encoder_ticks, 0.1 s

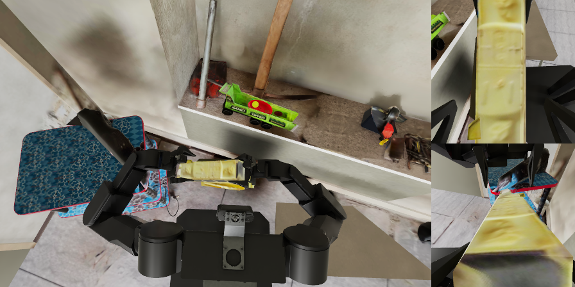R joints -26 34 37 -122 -64 31 52, 281 -12 281, 4 93 -38, 100 -4 1, 82. L joints 23 -50 -20 115 85 -53 -67, 291 151 282, 0 -83 -56, -100 2 -4, 99. Camera 46 52 1170, 37 1 -93, 3 -100 1
1748,2437,2469,660,1318,2403,2642,82,2306,1477,1818,3355,3009,1450,1288,99

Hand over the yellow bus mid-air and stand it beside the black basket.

1748,2437,2469,660,1318,2403,2642,41,2294,1537,1799,3347,2967,1453,1295,99
